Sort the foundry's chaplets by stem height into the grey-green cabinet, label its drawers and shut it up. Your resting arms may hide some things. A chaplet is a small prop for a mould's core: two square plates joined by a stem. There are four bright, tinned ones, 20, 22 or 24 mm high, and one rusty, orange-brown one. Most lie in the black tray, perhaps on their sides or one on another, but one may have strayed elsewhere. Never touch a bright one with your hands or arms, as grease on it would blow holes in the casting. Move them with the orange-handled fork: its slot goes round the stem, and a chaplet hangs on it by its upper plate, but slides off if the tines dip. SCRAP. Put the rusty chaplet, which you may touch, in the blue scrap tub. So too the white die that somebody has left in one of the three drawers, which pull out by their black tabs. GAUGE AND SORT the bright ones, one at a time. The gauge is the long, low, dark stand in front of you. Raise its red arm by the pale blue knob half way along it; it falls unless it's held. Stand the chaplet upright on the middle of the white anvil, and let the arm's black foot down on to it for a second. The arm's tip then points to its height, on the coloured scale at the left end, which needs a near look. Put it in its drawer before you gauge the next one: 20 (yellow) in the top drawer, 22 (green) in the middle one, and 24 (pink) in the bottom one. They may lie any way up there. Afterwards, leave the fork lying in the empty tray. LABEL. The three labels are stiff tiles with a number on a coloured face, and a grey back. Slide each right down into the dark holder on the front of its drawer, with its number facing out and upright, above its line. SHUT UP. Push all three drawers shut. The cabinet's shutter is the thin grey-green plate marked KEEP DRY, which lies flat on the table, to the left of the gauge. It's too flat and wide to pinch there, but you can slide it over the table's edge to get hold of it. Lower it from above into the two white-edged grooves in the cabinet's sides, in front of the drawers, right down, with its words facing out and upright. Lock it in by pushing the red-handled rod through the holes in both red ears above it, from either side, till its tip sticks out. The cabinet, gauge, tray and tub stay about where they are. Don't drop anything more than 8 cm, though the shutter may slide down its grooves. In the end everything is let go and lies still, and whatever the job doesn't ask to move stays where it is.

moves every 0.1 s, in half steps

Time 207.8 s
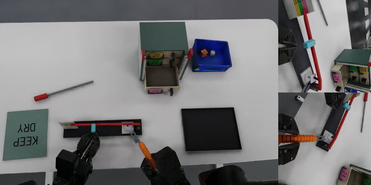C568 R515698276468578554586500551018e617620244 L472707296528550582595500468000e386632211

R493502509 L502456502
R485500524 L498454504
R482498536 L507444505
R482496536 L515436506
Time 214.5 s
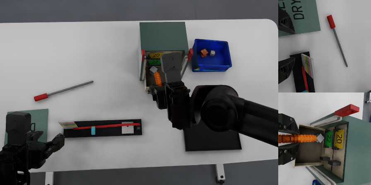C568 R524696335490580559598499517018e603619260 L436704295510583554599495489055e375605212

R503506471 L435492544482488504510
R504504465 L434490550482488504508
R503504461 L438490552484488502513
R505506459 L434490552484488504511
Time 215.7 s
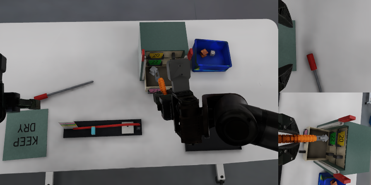C568 R526683324490581558599500517018e610615256 L411707318499597524600499508080e385618234

R499480492e505502493 L496506519
R501484492e505502493 L496506515496498502500
R499490490 L498506514
R501490492 L500504514496498500500
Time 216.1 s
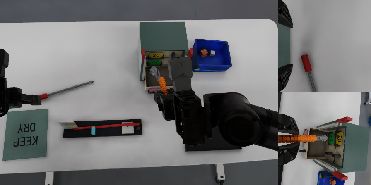C568 R526680323490581558599500517018e611615255 L410708321498597522600500509080e388619238

R499486494 L495504513
R499488494 L497504512
R499494494 L499502506
R500498496
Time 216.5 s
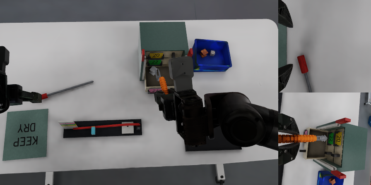C568 R526678322490581558598500517018e612613254 L410709323497598521599501510080e390620241

hold
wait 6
R525510489499486510490 L500528498498498500500
R548522478497474523490 L499558494
R576528477497476523490 L501556492
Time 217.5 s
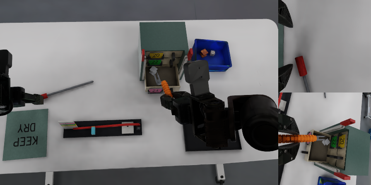C568 R530680319473579555595511531018e620609246 L410715322497598520599501511080e391621241

R576528475496476521490 L501538494
R573530471494476521490 L500516480
R574532475494476521490 L499508458
R576534475494476521490 L497508442
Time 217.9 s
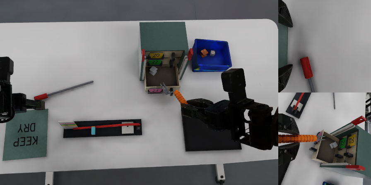C568 R543684314449573545583528549018e630602231 L410718318497598521599500511081e389622237

R575534473494476521490 L495506440
R574534475496476521490 L495506440
R574534475497476523490 L495506440
R574534475495476523490 L495506442
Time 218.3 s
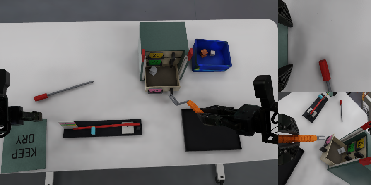C568 R555689308428563530564543564018e632600225 L409718308497598521599500511081e384620229

R574536475494476521490 L495506440
R570536476494474521490 L495506440
R567536474494474521490 L497506440
R566536478496476521490 L499476462496502500488
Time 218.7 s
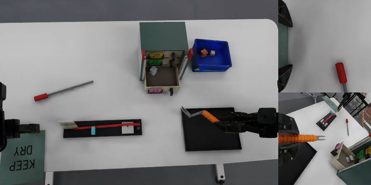C568 R567693303415551514544553572018e630605228 L409718300497598521599501511081e380616223

R562536478496478521490 L500446484496502500488
R539530487497488510490 L497452508502500500490
R525548493498494504490e472552519 L495452509504500500477
R519562490499490508490e455572528 L500444496502500500480
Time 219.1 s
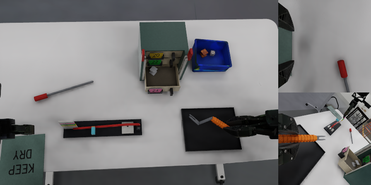C568 R576700300409541502528558577018e624616234 L409708297498598519599500511061e378611221

R515560490497494506490 L496448502502500502485e493484489
R508542497 L498474504502500500494e497498494
R504526500 L502494502
R502514498500500500514
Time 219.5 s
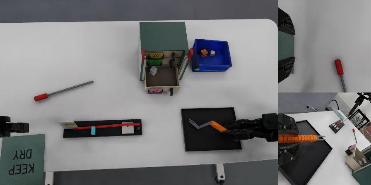C568 R577708299408540501526559577018e618624238 L408703297497598520599500511051e377609219

R500506496500500500511
R500502498500500500509
hold
hold
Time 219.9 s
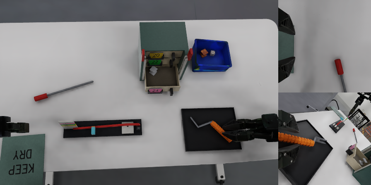C568 R577708299408540501526559577027e618624238 L409703297498598520599500511051e377609219

hold
hold
hold
hold
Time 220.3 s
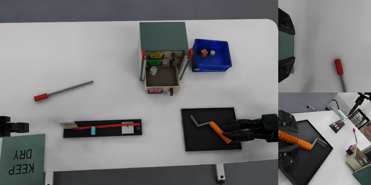C568 R577708299408540501526559577027e618624238 L409703297498598520599500511051e377609219

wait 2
R514490498
R526478499
R531460502
R523450505
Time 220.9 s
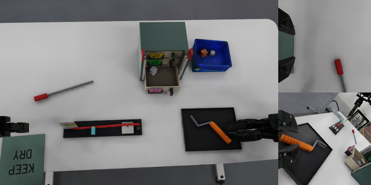C568 R582703298408540500526559576027e621621237 L409703297498598520599500511051e377609219

R515458504
R508464503
R504468503
R504470503
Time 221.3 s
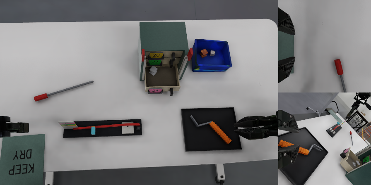C568 R583696298408540500526559576027e624616235 L409703297498598520599500511051e377609219

R504476503
R504480503
R502482502
R502482502
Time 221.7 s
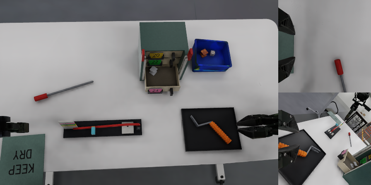C568 R584693298408540500526559576027e626614233 L409703297498598520599500511051e377609219

R502484502
R502484504
R502490502
R500494502
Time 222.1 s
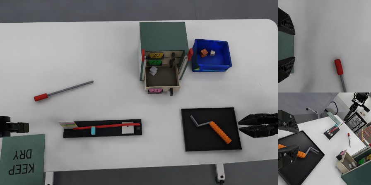C568 R584691299408540500526559577027e627612232 L409703297498598520599500511051e377609219

hold
hold
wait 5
R476506515503514492500 L504500485512490497500
R453514528506528483500 L509500471523478491500
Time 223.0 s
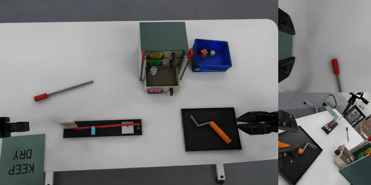C568 R582692302411545510536556575027e628610230 L409702297499596528598496517051e375605216

R438510520506528483494 L510504450523476489495
R436512518506528483494 L513510444521478489495
R434510518506528485493 L513512442521478489494
R434512518506528485495 L515512442521476487500
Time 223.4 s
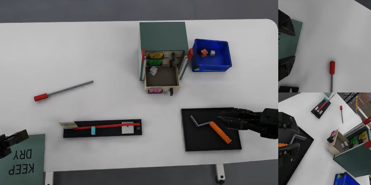C568 R570695309423555532560545566021e632604224 L411701291500588547593483533046e372589207

R436512520506528483494 L515514440521476487500
R434512518504528483495 L515514442521476487500
R432512520506528483494 L515514442521476487495
R430512520506528485500 L513512444521474487495
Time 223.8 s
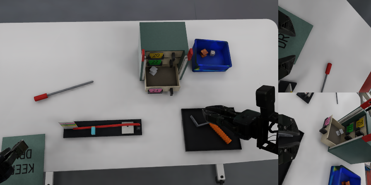C568 R559698316442563552580531552015e632605223 L413701284497577563584468544043e373590204

R426510521506528485494 L517516442520474485494
R428514521506528485500 L517516444520474485500
R426512521506528485500 L516516446520474485500
R428514521506530485500 L514516448523474487500
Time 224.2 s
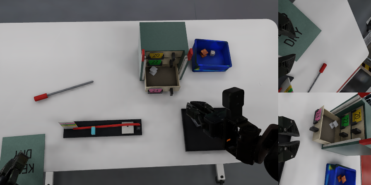C568 R548701322465566566593517532010e626614230 L415701276491564576571451550039e374604201

R424514521506528485500e446586539 L514516448523474487495
R424516521506528485500e432592540 L514518448521474487500
R430514524507528487490 L512514450523476487495
R435514526507528487490 L512514452523476487500
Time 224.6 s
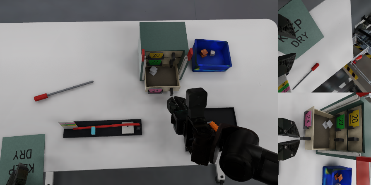C568 R536703328490565575599503511003e614630239 L417701268481550585557435551034e381623193

R454512536503518492495 L512514452523474487500
R467510542502508496500 L515512456523474487500e567568405
R493502557502506498500 L509510461523474489495
R493498559 L499512460521472489495
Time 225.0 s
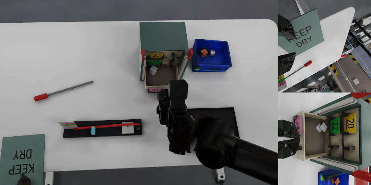C568 R530705336496565576600500505000e603636246 L420702260470536589542422546031e394636178

R499498563 L502512464523474489494
R500498564 L504512467521474489500
R500498564 L504512469521474489500
R499498563e470506520 L505512473523474489500
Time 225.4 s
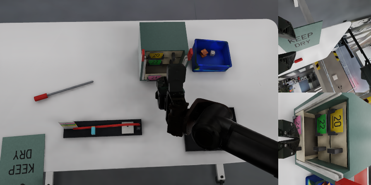C568 R529705348496565576600500505000e598635251 L422703255457523587528411537027e411642164

R500498550e475506513 L507516477525474487500e618510423
R500498536 L504520479525472487500e631508430
R500500518 L493528475523468487500
R501500506 L498528484525470487500
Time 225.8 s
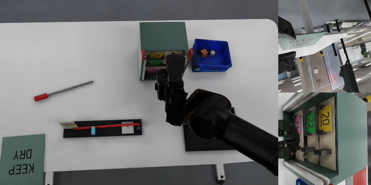C568 R529705354497565576600500504000e595636253 L424707251443511582514403522027e434645154

L501528492523474489500
L502526496519478492500
L502522498515482492500
L500514500507490495500e503518522
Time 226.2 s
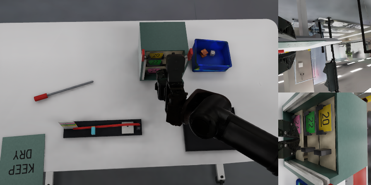C568 R529705354497565576600500504000e595636253 L424711250432504574505401511027e448649156

L502512500507490495500e493518523
L507510507511492495500
L510516503513488492500
L504516500513486494500
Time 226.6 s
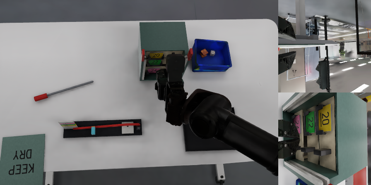C568 R529705354497565576600500504000e595636253 L425713250428501570502400504027e449651159

L504512500507490495500e499516522
L502508500e484510516
L505498509
L504500503
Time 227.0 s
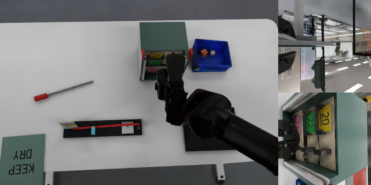C568 R529705354497565576600500504000e595636253 L425714250425500566500400501027e449653162

L504500502
L504502502
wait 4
R501500506 L478500521
R499500510 L456502539
R501500508 L454496538
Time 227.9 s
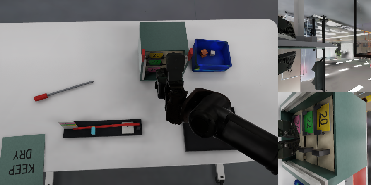C568 R529705355496564576600501504000e594636253 L421715255425501567499400501027e446655164

R499500510 L463496529e456512523
R500500514 L467498526e455510526
R501498494 L481492524502502502474
R501496474 L495496509502502502474
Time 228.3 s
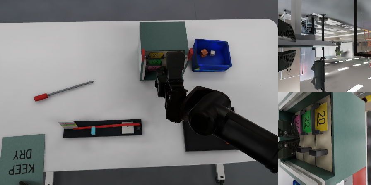C568 R529704356497564576600500504000e595636253 L416714259425500566500400500011e440656168

R501478456 L500500500500502500482
R500460446 L498504498
R497462460 L500504498e481502510
R496482482 L500504498e483502510
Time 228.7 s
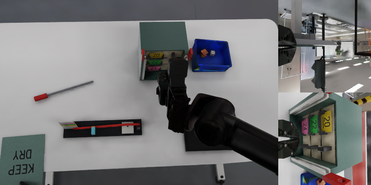C568 R530699348497564576600500504000e600635250 L416714259426500567500400500003e438656168

R499496494 L500504500
L500474498
L500450498
L500452500
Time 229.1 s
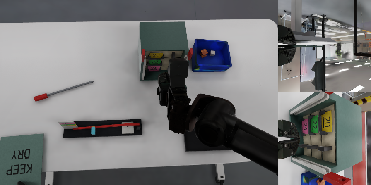C568 R530698347497564576600500504000e600634250 L416710259426502567499400502003e436655167

L500456502
L500456502
L500456502
L500464502
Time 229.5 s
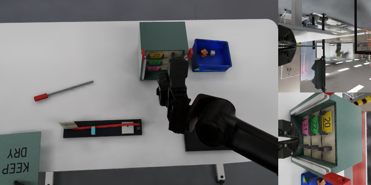C568 R530698347497564576600500504000e600634250 L416703259426502567499400502003e434654165

L500470502
L500472502
L500474502
L500476502
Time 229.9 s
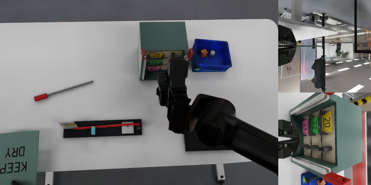C568 R530698347497565576600500504000e600634250 L416699259426502567499400502003e433653164

L500478502
L500478502
L500482502
L500488502
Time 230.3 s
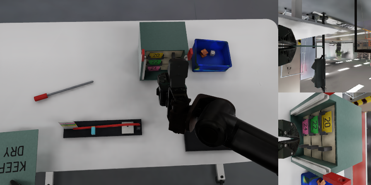C568 R530698347497565576600500504000e600634250 L416697259426502567499400502003e432652164

L500492502
L500492502
L500492502
L500492502
L500494502
